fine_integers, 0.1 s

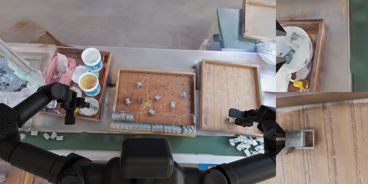R 332 -600 27, 2 6 -100, 98 -18 1, 6. L 365 354 119, 10 -20 -98, -1 98 -20, 38. Camera 47 19 1227, 36 2 -93, 5 -100 0
33232,-60049,2701,-23900,-19917,-881,562,36488,35400,11911,-337,30256,-3028,3755

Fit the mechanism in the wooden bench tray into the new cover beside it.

33651,-58780,2718,-23662,-20177,-895,0,36482,35410,11905,-333,30249,-3013,3800
